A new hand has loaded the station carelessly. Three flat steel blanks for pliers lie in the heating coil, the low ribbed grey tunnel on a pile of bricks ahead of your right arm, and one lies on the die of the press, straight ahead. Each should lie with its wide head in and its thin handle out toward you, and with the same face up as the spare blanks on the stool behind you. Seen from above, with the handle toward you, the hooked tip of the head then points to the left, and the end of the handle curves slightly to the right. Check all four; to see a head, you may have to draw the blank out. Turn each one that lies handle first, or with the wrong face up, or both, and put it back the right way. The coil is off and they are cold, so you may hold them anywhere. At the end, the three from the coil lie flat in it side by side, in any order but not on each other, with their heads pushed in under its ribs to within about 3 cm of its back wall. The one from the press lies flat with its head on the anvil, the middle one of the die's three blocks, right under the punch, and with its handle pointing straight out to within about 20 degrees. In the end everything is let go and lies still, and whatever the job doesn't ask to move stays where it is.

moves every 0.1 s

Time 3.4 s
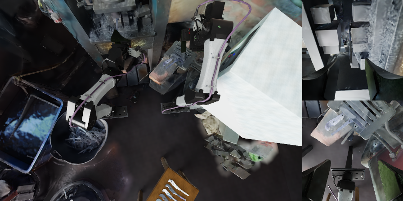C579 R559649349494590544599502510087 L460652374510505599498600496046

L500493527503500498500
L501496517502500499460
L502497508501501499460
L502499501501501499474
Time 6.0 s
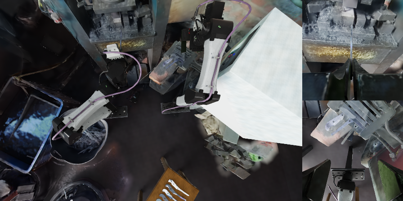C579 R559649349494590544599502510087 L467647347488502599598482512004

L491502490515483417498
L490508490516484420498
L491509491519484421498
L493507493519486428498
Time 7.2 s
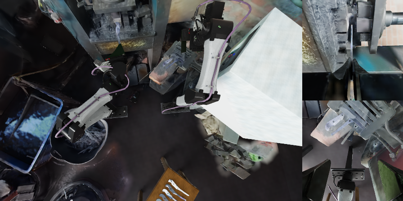C579 R559649349494590544599502510087 L465647352465504594502400505004

hold
hold
hold
hold
hold
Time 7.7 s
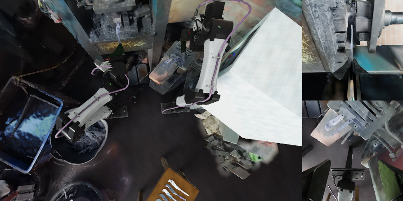C579 R559649349494590544599502510087 L465646352466503594501400504004

hold
hold
hold
hold
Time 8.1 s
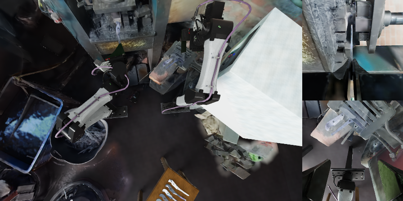C579 R559649349494590544599502510087 L465646352466503594501400504004

hold
L500501507500500499498
L500501516502500499498
L499504528
L500504537
L500499544503502498498
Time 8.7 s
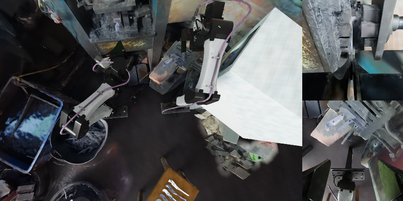C579 R559649349494590544599502510087 L463650361463505593501400506004

L500495548504503498498
L499497548503503499498
L498500545503503500498
L498504535501502501498
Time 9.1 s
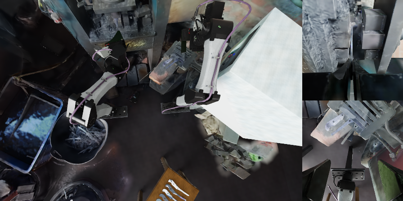C579 R559649349494590544599502510087 L461650376463505593499400505004

L498509527500501502498
L501508515
L501507509
L502507505499501503498
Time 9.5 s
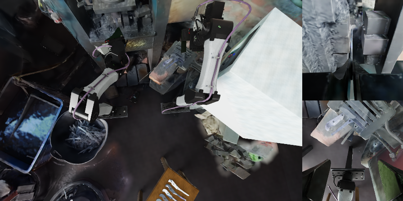C579 R559649349494590544599502510087 L460651380463504593498400503004

L501507504499501503498
L501507504499501503498
L501507504498501503498
L501506503498501503498
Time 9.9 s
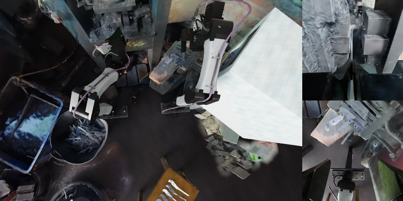C579 R559649349494590544599502510087 L460651380463503593499400503004

L501506502
L501506501
L501505501
L501505500
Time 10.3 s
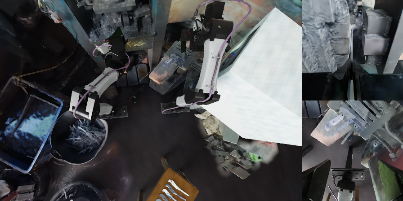C579 R559649349494590544599502510087 L460651381463503593500400503004

L500505500
L500505500
L500505500
L501505500
L501505500
L500505500
L500505500
L501504500
L500505500498500500534
L500504500499500500534
L500501499500499500524
L498493498503499498500
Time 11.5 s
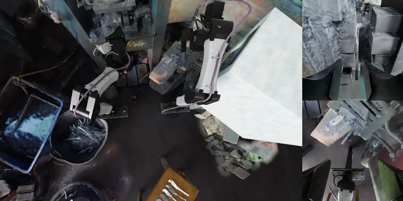C579 R559649349494590544599502510087 L461655381464506593502400508036

L498492498503499498500
L498492498503499498500
L498492498503499498500
L499492486503497498505
L501493473502496498505
L504491463501498501507
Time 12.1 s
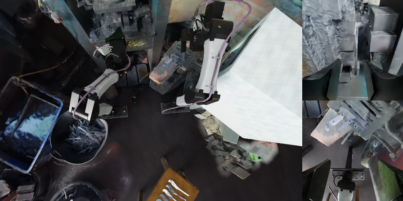C579 R559649349494590544599502510087 L461654379464506593502400507041

L507490460500499503505
L516503468494508523500
L526518475488515543500
L534531479485521561500
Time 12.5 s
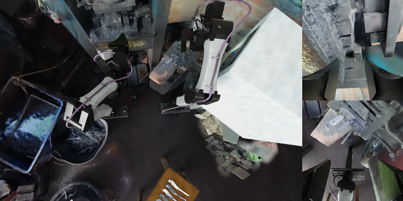C579 R559649349494590544599502510087 L468654367472503596524404510045

L542531479487527570500
L545526478493530573500
L546520478499531573500
L547517478507531573500
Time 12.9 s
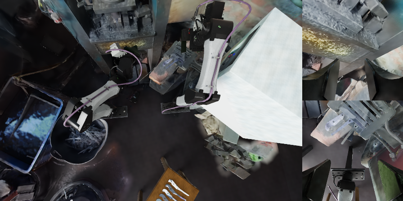C579 R559649349494590544599502510087 L479664361496507600578437507045

L547515479512531572500
L548517480518531572500
L548518481523531571500
L549516480529530569500
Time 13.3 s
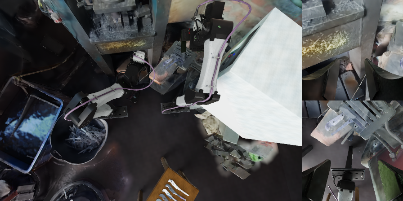C579 R559649349494590544599502510087 L496674353530507595594513470045

L550513480535531566500
L551509479541531562500
L550507477546532558500
L551507475550532554500
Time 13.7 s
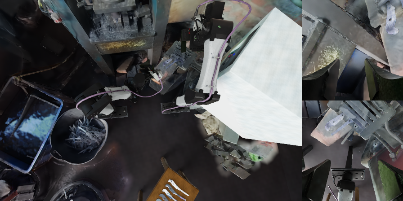C579 R559649349494590544599502510087 L511685347557509582549576457045

L551508474553532550500
L548512478548530541500
L545514482542527534500
L538510492528518520500
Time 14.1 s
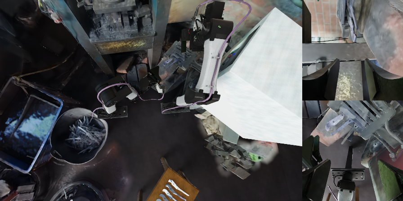C579 R559649349494590544599502510087 L522696342573514567500598479045

L535505502517511508500
L526493505511506500500
L516489502507504497500
L508488499505503496500
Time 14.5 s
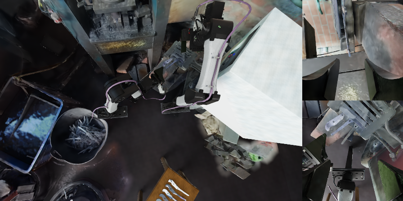C579 R559649349494590544599502510087 L529700343577515562488599490045

L507489498504503496500
L507490498504503496500
L506491498503502496500
L505493499503502497500
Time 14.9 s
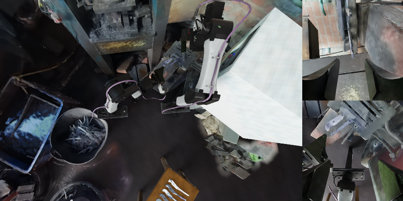C579 R559649349494590544599502510087 L530698342578512561490599493045

L504495499
L503497499
hold
hold
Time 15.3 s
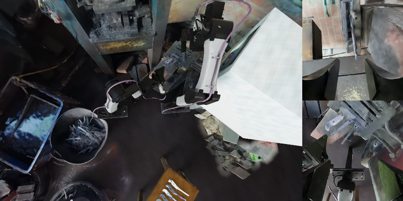C579 R559649349494590544599502510087 L531697342579510560492600495045

hold
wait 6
L508502506
L517503512
L524503517500500499500
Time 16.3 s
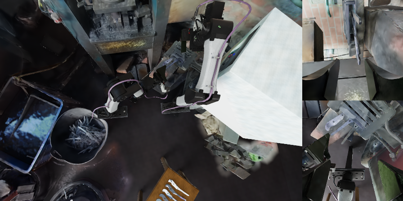C579 R559649349494590544599502510087 L535696345579507561494600496045

L526506519500500499500
L524509517500500499500
L522508516500500499500
L513507510499500501460
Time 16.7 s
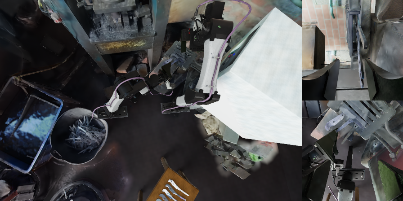C579 R559649349494590544599502510087 L544696350580502561498600499036

L505506505499500502460
L500507501498500502474
L499504501
L499502501
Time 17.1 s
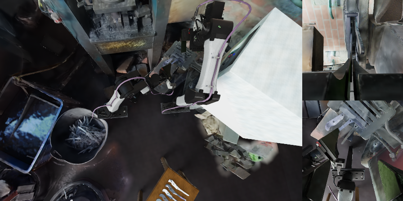C579 R559649349494590544599502510087 L544697351580503560497600498004

L499502501
hold
L492499493498499502498
L484496486497499502498
L472494475496498503498
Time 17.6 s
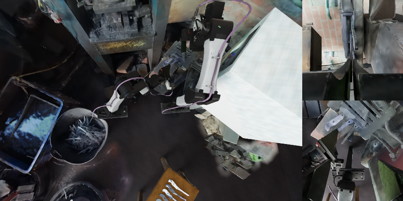C579 R559649349494590544599502510087 L543698350580506560495600497004

L464488467496498503498
L461488463495497504498
L459488464494496504498
L460488469491494503498
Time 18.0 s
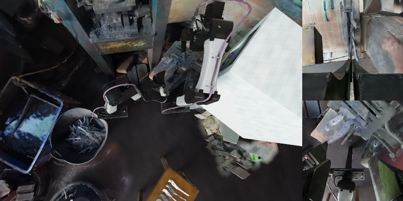C579 R559649349494590544599502510087 L534696337581513558489599493004

L462489474489493501498
L472481485474488486498
L480477494460482472498
L487473499449479460498
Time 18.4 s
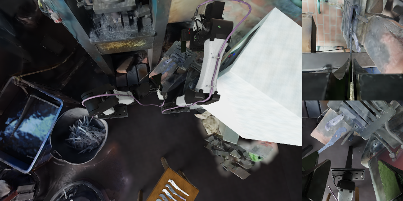C579 R559649349494590544599502510087 L526687329579515559505595469004

L492470501444478452498
L494474502442478447498
L494478501441478445498
L493485501441478442498
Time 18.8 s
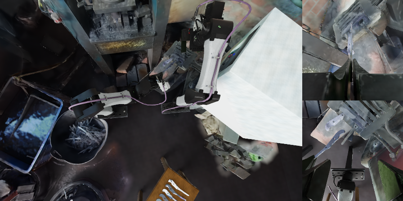C579 R559649349494590544599502510087 L527680328575512565546560435004

L494486500441478439498
L493488502443478436498
L492487504445477434498
L491491505447477432498
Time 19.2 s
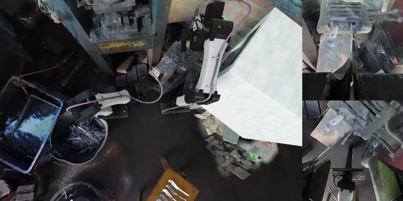C579 R559649349494590544599502510087 L527680327568513572573477436004

L490496504449477431498
L490497505450477427498
L491495507451476423498
L495489512459477426498
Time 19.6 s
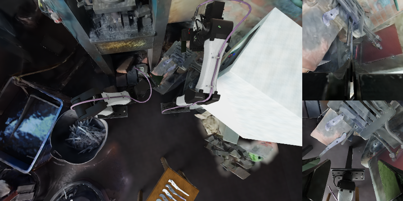C579 R559649349494590544599502510087 L526685326561515578554421473004

L499482514466477431498
L508484516480481451498
L516490514491486470498
L512485514498490481498
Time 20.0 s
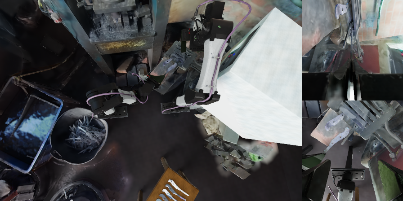C579 R559649349494590544599502510087 L531691329552515584518402507004

L504479511501492486498
L496476508502493488498
L495478507502494490498
L496480507502495491498
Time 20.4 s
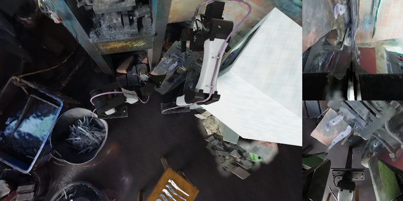C579 R559649349494590544599502510087 L532690330551514585514401508004

L496480506502495491498
L497482505502496492498
L498486503502497494498
L499490502502498496498
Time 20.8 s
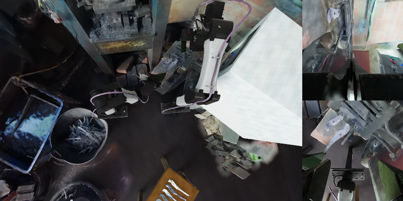C579 R559649349494590544599502510087 L531687331548509587507400507004

L499493501
L500496500
hold
hold
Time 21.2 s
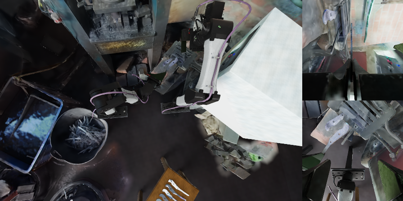C579 R559649349494590544599502510087 L531685331547508588505400506004

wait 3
L502511501498502502498
L503522502496504503498
L502534503495504505498
L502546503494503507498
L505544507494503507498
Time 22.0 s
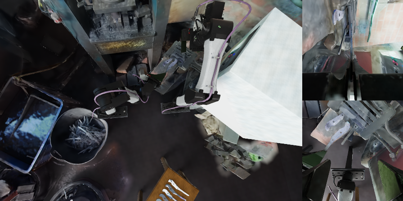C579 R559649349494590544599502510087 L531692332548512587509401509004

L509535510496503505498
L518521520499503501498
L525516527502503499498
L526515533503503498498
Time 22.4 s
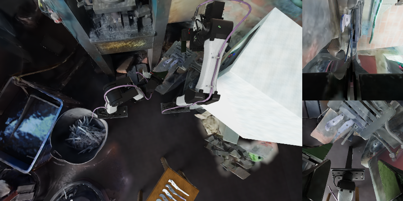C579 R559649349494590544599502510087 L536696338548512587508401509004

L524513534505502497498
L521513526505501498498
L519513517504500498498
L513512506
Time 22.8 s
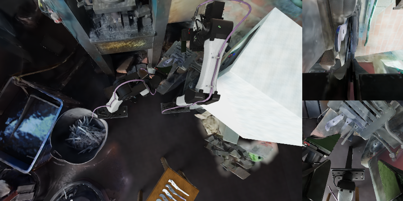C579 R559649349494590544599502510087 L544697348547505588502400504004

L506511502
L502510499
L501510500
L501510500
L501510500
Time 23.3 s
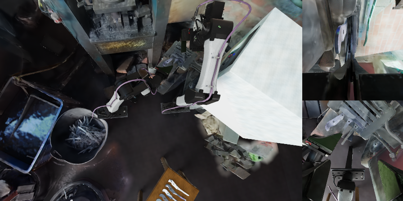C579 R559649349494590544599502510087 L545697349547504588501400503004

L501510499
L501509498
L500508499500501503498
L500506499
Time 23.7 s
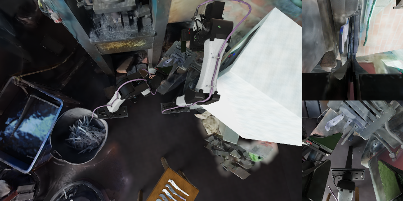C579 R559649349494590544599502510087 L545698349547503588502400502004

L500505499
L500504499
L500504499
L500504499
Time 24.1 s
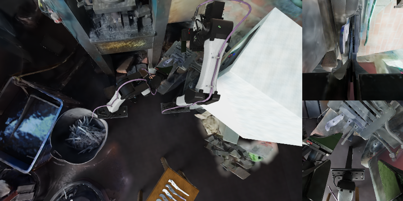C579 R559649349494590544599502510087 L545698349547503588502400502004

L500504499
L499503499
L499502500
hold
L499502500
L499502500
hold
L499502500
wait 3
R492514509501523502490 L499502500499500500534
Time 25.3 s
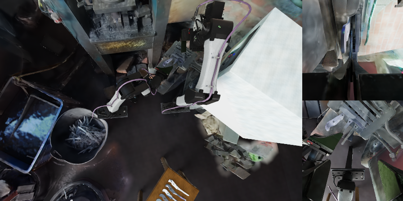C579 R559649349494590544600502508085 L545699349547503588503400502008

R485529519503545503490 L499502500499500500534
R473548521501559504480 L491499490499499500529
R469553521502565504486 L484496480499498499505
R467554522503566503478 L481493470499500498507
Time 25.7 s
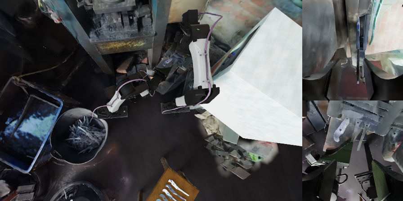C579 R547665352510593536594504465062 L541704345548509587508400505041

R466558523501565503486 L484480467501501495505
R472562525500555502482 L473467472501504493500
R478564522499545501490 L459463478500506494500
R494556514498529498494 L444463479498509496500
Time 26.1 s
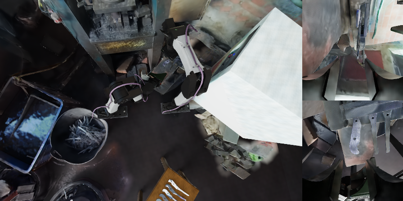C579 R536684357522595523567503426042 L531700334553511584510401507045

R506548507498517496500 L438466480497511498500
R510531503499509496500 L437478475493514501500
R508517501500505496500 L440492470489516504500
R507508502500503496500 L445497467487517504500
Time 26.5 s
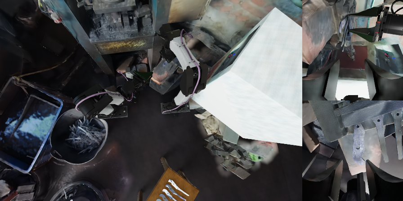C579 R536693359524595522561503421042 L506687330559509581506400507045

R508506500499503496500 L448501464485518504500
R508507497498503496500 L448489476492511502500
R508507497498503496500 L447481486498505501500
R507506497498502496500 L470499489495505503500
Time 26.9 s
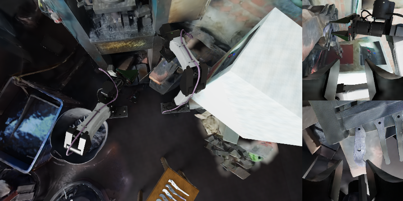C579 R536693359525594522560502420042 L485673328558499581499400499045

R506505497498502497500 L493513489491507504500
R504503497 L509515488491510504500
R503501497 L507505492496506502500
R502500498 L505498495499504501500
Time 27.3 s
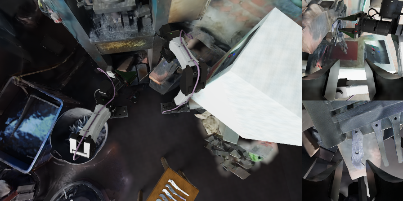C579 R537694359528594521559501419042 L484677325562507578502400507045

R501500498 L503496497
R500500498 L502494498
R500500498 L501493499
R500500498 L500495500
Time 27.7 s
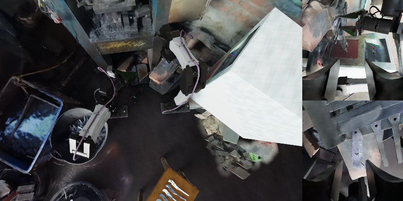C579 R537694359528594521559501419042 L485677325564508577503400508045

R500500498 L500498500
hold
hold
hold
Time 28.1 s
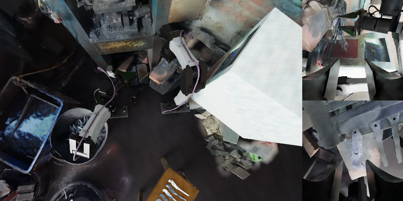C579 R538694359528594520559500419042 L485676325564507576503400507045

hold
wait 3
R499504501501500500500
R499508502503500500500
R501514502
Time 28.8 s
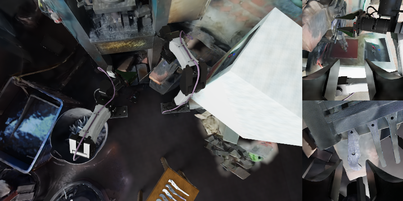C579 R538697357529594518559497419042 L485676325564507576503400507045

R501515506505500500500
R502513509505500500500
R503512510505500500500
R502507511505500500500
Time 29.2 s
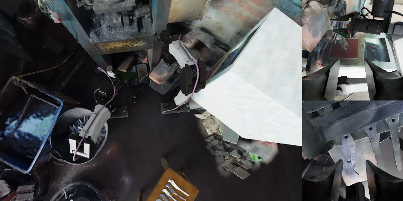C579 R539702356529594517558496419042 L485676325564507576503400507045

R501504510505500500500
R500500511505499500500
R500500509504499500500
R500500508503499500500
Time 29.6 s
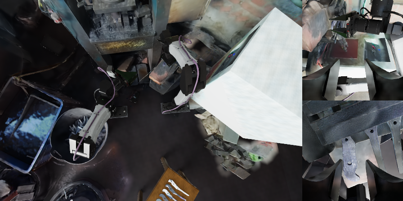C579 R539702356529594518558497419042 L485676325564507576503400507045

R500500508503499500500
R500500507
R500500505
R500500502
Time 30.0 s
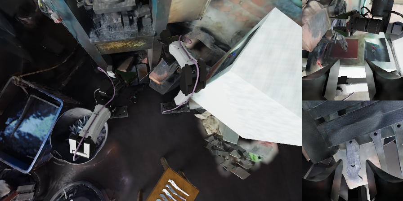C579 R539702358529594520558500419042 L485676325564507576503400507045

hold
hold
hold
hold
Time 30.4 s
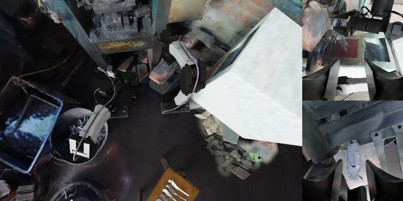C579 R539702359529593521559500419042 L485676325564507576503400507045

R500500500500500500460
R500500500500500500460
R500500500500500500479
R500500500500500500480
R500500500500500500480
R491498486500503500490
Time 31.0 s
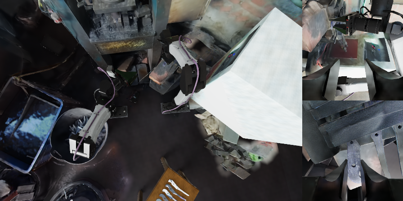C579 R539702359529593521559500419021 L485676325564507576503400507045

R482497473500506500490
R470496454499506500490
R458494437498505501490
R458486435497498501490
